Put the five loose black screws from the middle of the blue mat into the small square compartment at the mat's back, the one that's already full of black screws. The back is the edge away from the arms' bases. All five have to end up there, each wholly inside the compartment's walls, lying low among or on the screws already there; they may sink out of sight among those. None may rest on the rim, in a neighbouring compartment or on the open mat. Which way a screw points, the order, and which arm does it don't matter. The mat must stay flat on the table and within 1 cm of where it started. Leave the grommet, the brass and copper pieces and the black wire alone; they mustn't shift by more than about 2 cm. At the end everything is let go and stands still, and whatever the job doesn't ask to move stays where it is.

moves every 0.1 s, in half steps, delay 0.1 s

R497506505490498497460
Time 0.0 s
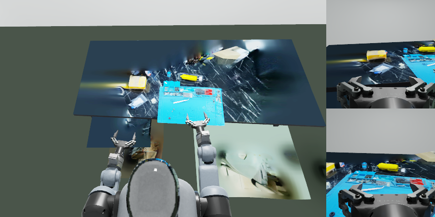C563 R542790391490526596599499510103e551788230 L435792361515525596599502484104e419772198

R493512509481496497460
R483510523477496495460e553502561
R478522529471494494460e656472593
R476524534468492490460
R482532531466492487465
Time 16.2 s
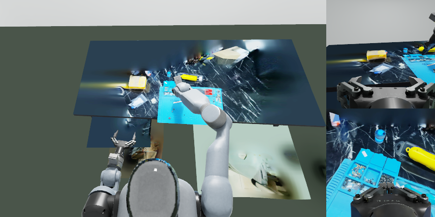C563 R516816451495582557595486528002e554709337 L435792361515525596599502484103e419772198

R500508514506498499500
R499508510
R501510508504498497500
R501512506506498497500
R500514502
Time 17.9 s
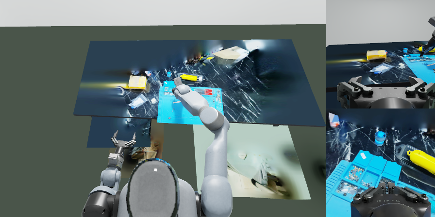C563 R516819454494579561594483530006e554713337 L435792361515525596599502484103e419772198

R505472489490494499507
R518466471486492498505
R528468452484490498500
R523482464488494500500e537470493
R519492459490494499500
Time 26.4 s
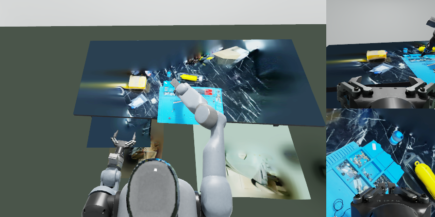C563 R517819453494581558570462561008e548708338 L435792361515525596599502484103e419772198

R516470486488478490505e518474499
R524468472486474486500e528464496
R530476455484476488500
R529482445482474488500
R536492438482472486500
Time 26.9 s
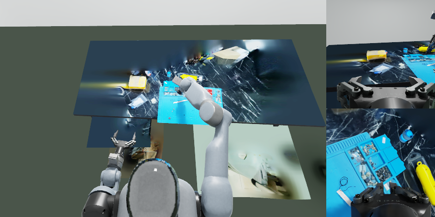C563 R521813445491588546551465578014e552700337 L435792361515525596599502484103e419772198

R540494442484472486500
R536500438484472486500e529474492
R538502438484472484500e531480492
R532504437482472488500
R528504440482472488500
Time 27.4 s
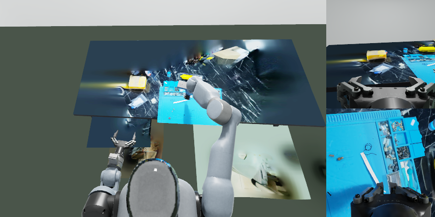C563 R531813429493595529524473593014e558691335 L435792361515525596599502484103e419772198

R538508442482474486500
R539510444484474486500e515492494
R524506466491484491500e520500495
R512508470491488495500
R513510466489484493500
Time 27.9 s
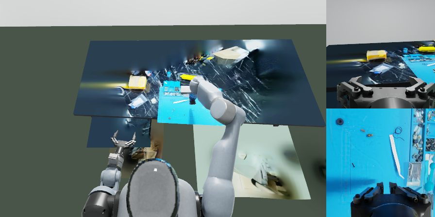C563 R538815417498599516501484599014e561688334 L435792361515525596599502484103e419772198

R519512465489484491500
R517506479493490495500
R512508484493490495500e508510499
R512510484493488493500e506514501
R504510487493490495500
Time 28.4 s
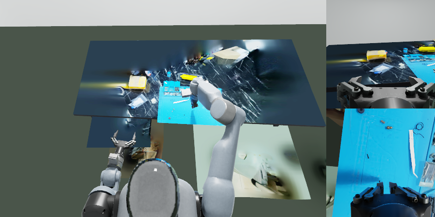C563 R542817410502600508488492599014e561689334 L435792361515525596599502484103e419772198

R507508489493490495500
R507508491495490495500
R511512492495490495500
R507514493493490495500e499522504
R506508497495494497500e502520502
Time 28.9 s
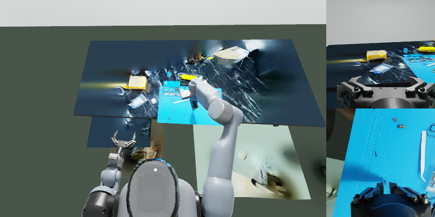C563 R543819407506600503478499598014e559691335 L435792361515525596599502484103e419772198

hold
hold
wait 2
R502506502500502500500
R502512502
R500514500
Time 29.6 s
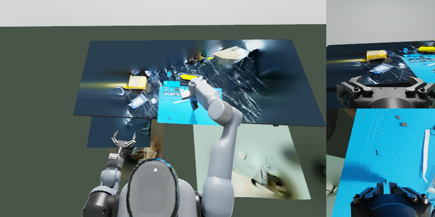C563 R544821407507600502477500597014e560694335 L435792361515525596599502484103e419772198

R498512500
R498508500
R498508500e512514498
R498506500500502500491e514514498
R498508498500502500491
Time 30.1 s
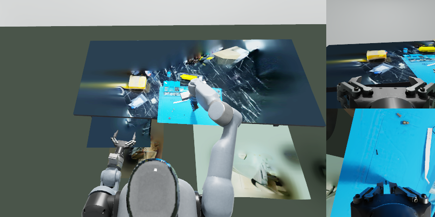C563 R544823408507600502478500597012e560696335 L435792361515525596599502484103e419772198

R498506500502500500495
R496504503
R496502501
R498500502
R493484507
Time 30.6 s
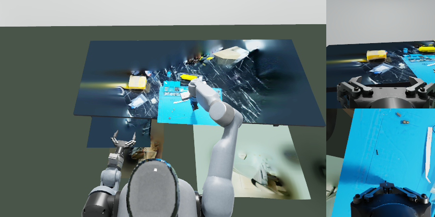C563 R544823407507600502478500598002e561697335 L435792361515525596599502484103e419772198

R490468512e508496497
R491472509e508498497
R497490505
hold
hold
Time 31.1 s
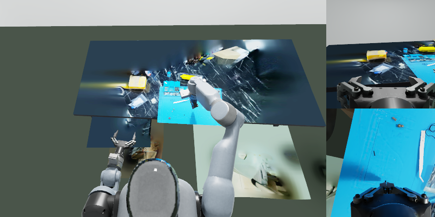C563 R543819409507600502478499598002e563696335 L435792361515525596599502484103e419772198

hold
R493490509507512505500
R489478520514524510500
R475472538516528514500
R463476550516528514500
R458486558516528514500
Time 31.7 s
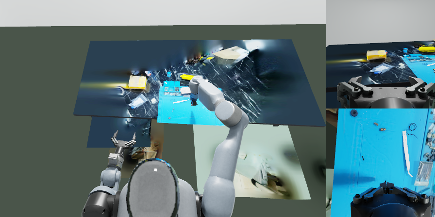C563 R540815415501599511496489599002e566695333 L435792361515525596599502484103e419772198

R460492560518530514500e502530502
R460496560518530514500e500536502
R460498558516530514500
R462500560516530514500
R458502560518528514500
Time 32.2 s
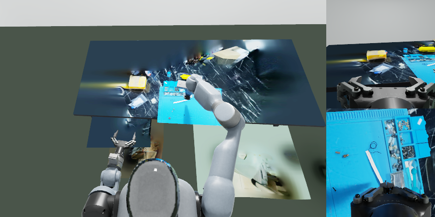C563 R530813430494596527525475593002e565701334 L435792361515525596599502484103e419772198

R462508558518530514500
R461510554516528514500
R476508532509516509500
R482510529507514507500
R483510535509518507500
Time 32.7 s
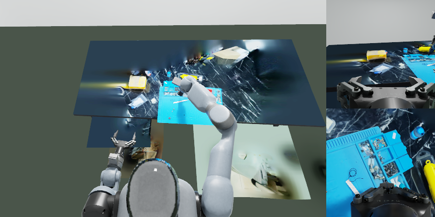C563 R521814443492591541548467581002e561710335 L435792361515525596599502484103e419772198

R478514529509516507500
R485510520507512505500
R492510517507514505500
R492510515507514507500
R489514510507512507500
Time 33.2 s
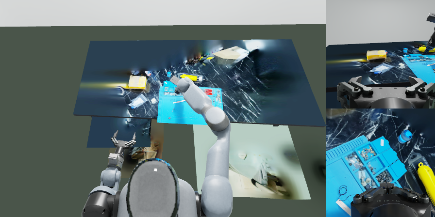C563 R518816450493587549560464571002e557716336 L435792361515525596599502484103e419772198

R493512509507512505500e492506501
R491512505505510505500e490502501
R495512507506508503500
R497512505506510503500
R496512499
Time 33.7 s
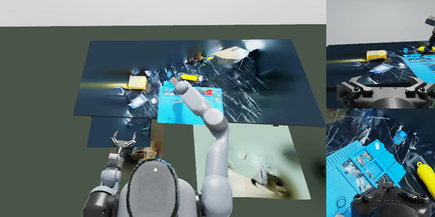C563 R517819452495583555569463562002e556719335 L435792361515525596599502484103e419772198

R495504497
hold
hold
hold
hold
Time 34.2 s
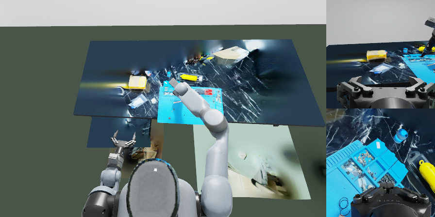C563 R516820452495583556570463561002e556720335 L435792361515525596599502484103e419772198

R500500502500500500507
R500498502500500500507
R500494500500500500505
R498492500
R500484498497492496507
R501480496493484493507
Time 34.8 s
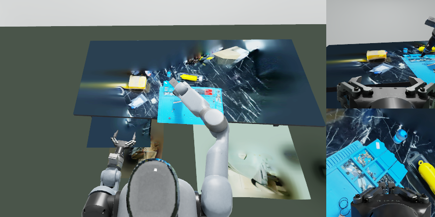C563 R516819451494583555569463562008e556719335 L435792361515525596599502484103e419772198

R508474485490476489505e499450506
R512472472490472485500e507440505
R514476458488470484500
R513484446488468484500
R514490440488468484500
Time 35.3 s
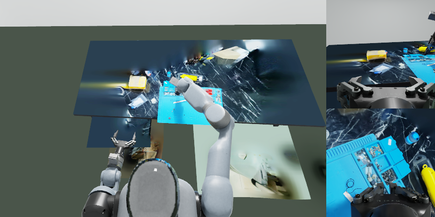C563 R518814444492589545549464580013e558707336 L435792361515525596599502484103e419772198

R511494436486468484500
R511496436486468486500
R513498438486470486500
R517502437486470484500
R513504438486468484500
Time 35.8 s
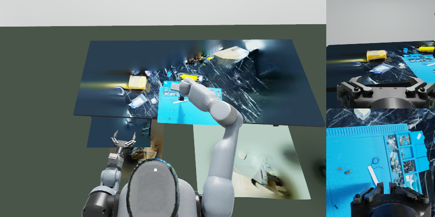C563 R521813427494595531519471594013e562696335 L435792361515525596599502484103e419772198

R513506438486468484500
R514506440488468484500
R511508438488468486500
R511510438486470486500e506488497
R509508462491482491500e508502499
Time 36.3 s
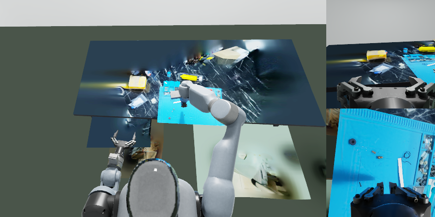C563 R525814412501598519488482598013e562688334 L435792361515525596599502484103e419772198

R504508471493486493500
R509512464491482491500
R507512465491482491500
R507508477495488493500
R505508481495488493500e504510501
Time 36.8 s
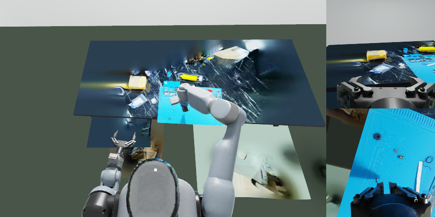C563 R526817403505599512473490596013e561688334 L435792361515525596599502484103e419772198

R504508483493486493500e504514501
R500510486493488495500
R503510490495488495500
R503508490495488495500
R507512491495490495500
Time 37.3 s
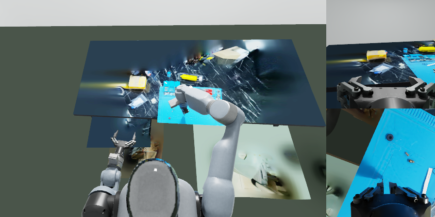C563 R527819400510599508461496592013e561689334 L435792361515525596599502484103e419772198

R505512495495490495500e499520504
R506508497497494496500e502518502
R498504498
hold
hold
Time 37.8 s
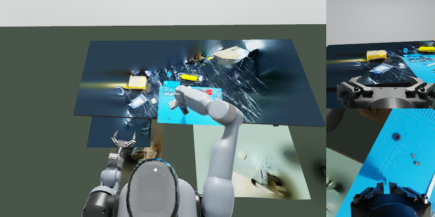C563 R528820399512599507456499590013e560692335 L435792361515525596599502484103e419772198

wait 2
R502506502500502498500
R502512502
R502514498
R502512498
R502508500e510520499
R502508502e512520498
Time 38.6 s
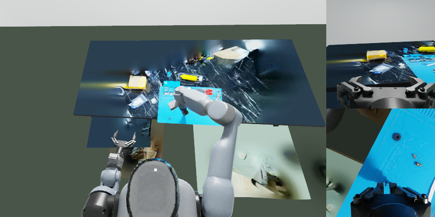C563 R528822399513599507457500590013e560693335 L435792361515525596599502484103e419772198

R500508500498502502492
R502508500500502500492
R500508500500500500495
R500506500
R500502502
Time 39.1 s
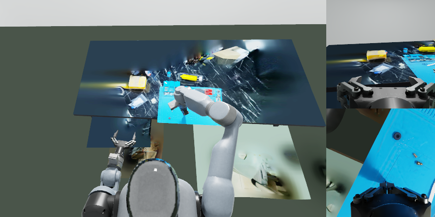C563 R528823398513599506458500591003e561695335 L435792361515525596599502484103e419772198

R498500502e512512498
R499484506e512506496
R497470508
R497476510
R499490508
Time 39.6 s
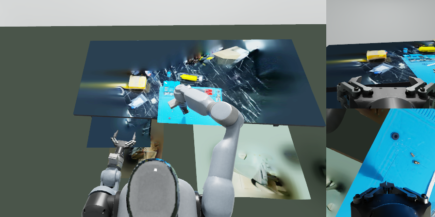C563 R528820400513599506458500591002e563696335 L435792361515525596599502484103e419772198

hold
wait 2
R497490508505512505500
R496480517512526512500
R493476539514532516500
R489478554514532516500
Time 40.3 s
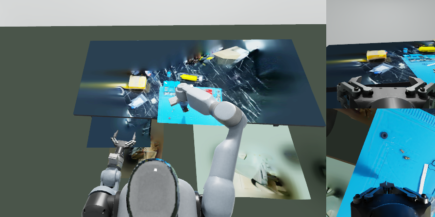C563 R527817403508599510470493595002e566695334 L435792361515525596599502484103e419772198

R487484562516532516500
R492490562514532516500
R490494562514532516500
R491496566516534516500
R491500564514534516500
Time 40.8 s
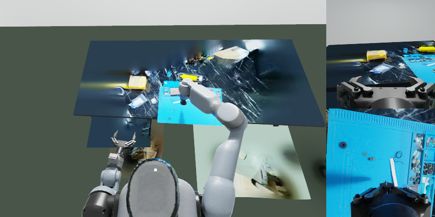C563 R523813419498597523500477597002e568700333 L435792361515525596599502484103e419772198

R492502562514534516500
R491502564514532514500
R489504562514532514500
R489508562514534516500
R492512558512532516500
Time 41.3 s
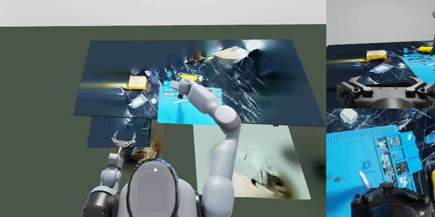C563 R520813436493592538533466588002e565709334 L435792361515525596599502484103e419772198

R497508535507518509500
R498510531507516507500
R497510535509520509500
R494516529507518509500
R497510523505514505500
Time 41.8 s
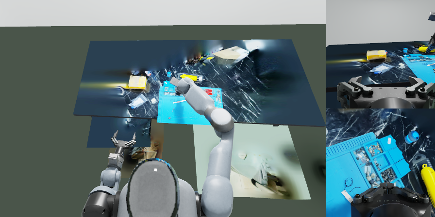C563 R518815446493588547552463577002e561718334 L435792361515525596599502484103e419772198

R501510518505514505500e486506502
R500510514507514507500e494506501
R504512512507512505500
R499514508505512505500
R499512508505512505500
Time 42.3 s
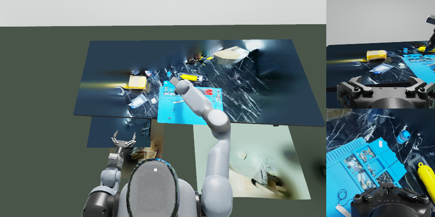C563 R517818451494585553563463568002e559721334 L435792361515525596599502484103e419772198

R499510504505512505500
R500512502505512505500
R500510498501506504500e498498500
R500506498e496490503
R505496503
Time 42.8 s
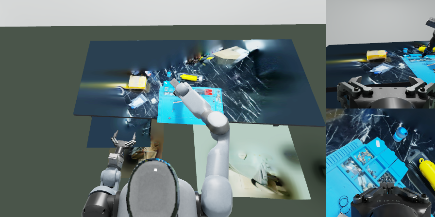C563 R517821451494583555571464561002e558724334 L435792361515525596599502484103e419772198

R502498502
R502500500
R502500502
hold
hold
hold
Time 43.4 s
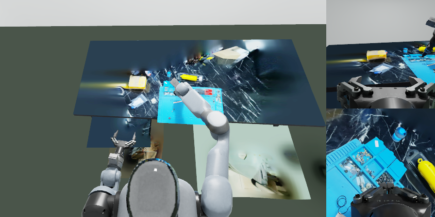C563 R517820452495583555570464561002e558724334 L435792361515525596599502484103e419772198

hold
R498498500500500500507
R498498500500500500507
R500494500500500500505
R500490500
R501472494500500500506
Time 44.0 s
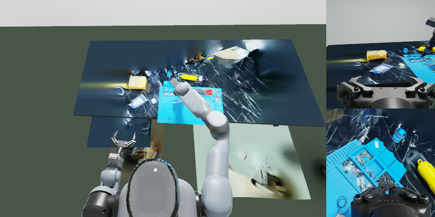C563 R517820452495583556570464561008e559722334 L435792361515525596599502484103e419772198

R502454488500500500506e530456500
R501434476e550438497
R503422463
R499438462
R492454469
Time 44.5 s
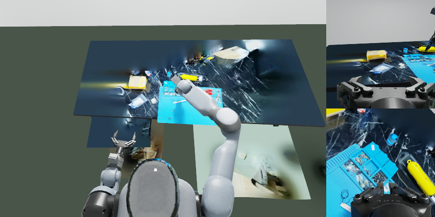C563 R519806447495583556571463560013e568712333 L435792361515525596599502484103e419772198

R491480481
R501494492
R503502495
R504502497
hold
